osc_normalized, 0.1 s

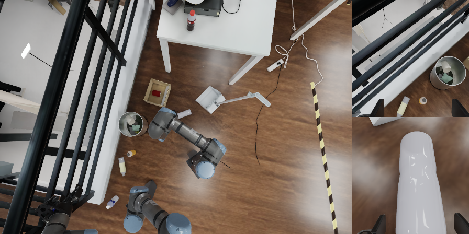R 440 -403 31, -17 -62 -77, -96 26 0, 87. L 374 338 976, 49 0 -87, 0 -100 0, 88. Camera 302 -260 1837, 8 -6 -99, -58 -82 0

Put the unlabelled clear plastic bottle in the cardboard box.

[-0.002, -0.004, -0.005, 0.000, 0.000, 0.000, -0.98, 0.000, 0.000, 0.000, 0.000, 0.000, 0.000, -1.00]
